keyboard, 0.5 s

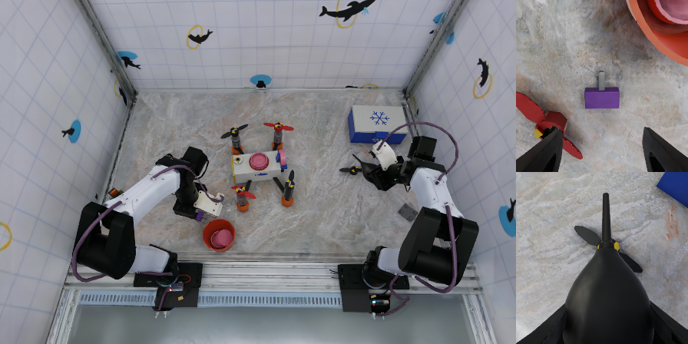R 353 846 472, -28 82 51, 83 -6 55, 48. L -217 884 367, 0 100 -1, -26 -1 -96, 55. Camera 950, -2 87 49, 100 2 0

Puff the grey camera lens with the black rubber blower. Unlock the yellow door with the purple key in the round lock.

R> d38 r1 s29 i2 e20 x43
